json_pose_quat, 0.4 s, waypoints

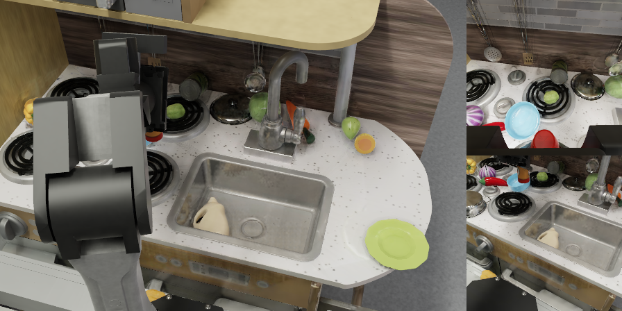R 411 146 183, 84 15 -53, 17 -99 0, 28. Camera -256 -192 829, 68 20 -71, 28 -96 0
{"arm": {"position": [0.411, 0.146, 0.183], "rotation": [0.043, -0.871, -0.074, -0.484], "gripper": 0.028}}

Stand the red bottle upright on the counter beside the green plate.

{"arm": {"position": [0.364, -0.017, 0.177], "rotation": [-0.033, -0.880, 0.052, -0.471], "gripper": 0.000}}
